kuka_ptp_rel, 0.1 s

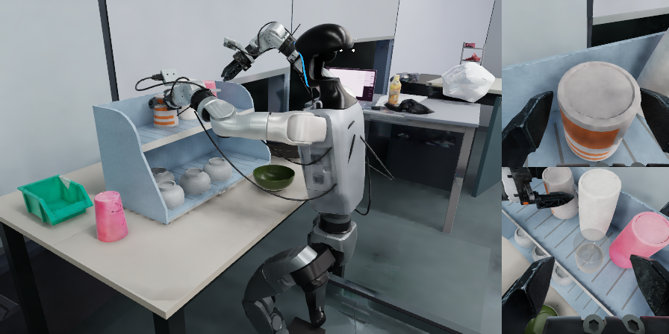R joints -124 -51 64 43 62 74 44, 401 -94 344, 59 49 -65, 64 -77 0, 76. L joints -94 40 -45 44 -67 39 -4, 513 80 274, 87 -38 -31, -40 -92 -1, 83. Camera -343 922 528, 49 -78 -37, -85 -53 0

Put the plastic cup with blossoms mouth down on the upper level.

L: PTP_REL {A1 0.68, A2 2.30, A3 1.26, A4 -3.99, A5 -1.84, A6 2.04, A7 1.84}
L: GRIP(83.6)
